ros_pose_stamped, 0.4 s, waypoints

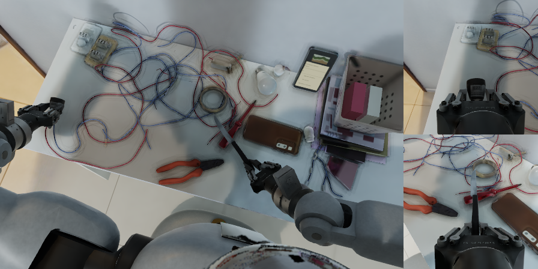R 291 -13 59, 43 49 -76, 76 -65 0, 15. L 304 561 70, 65 6 -76, 8 -100 -1, 37. Camera 75 59 971, 27 8 -96, 27 -96 0
right_pose: {position: {x: 0.2910, y: -0.0130, z: 0.0589}, orientation: {x: -0.853, y: -0.390, z: -0.317, w: 0.143}}
right_gripper: {position: 0.0152}
left_pose: {position: {x: 0.3036, y: 0.5613, z: 0.0696}, orientation: {x: -0.937, y: -0.037, z: -0.348, w: 0.019}}
left_gripper: {position: 0.0371}

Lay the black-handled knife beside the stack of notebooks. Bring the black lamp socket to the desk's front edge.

right_pose: {position: {x: 0.2326, y: -0.1019, z: 0.0589}, orientation: {x: -0.864, y: -0.368, z: -0.315, w: 0.135}}
right_gripper: {position: 0.0000}
left_pose: {position: {x: 0.2474, y: 0.5768, z: 0.0646}, orientation: {x: -0.923, y: -0.171, z: -0.339, w: 0.062}}
left_gripper: {position: 0.0000}
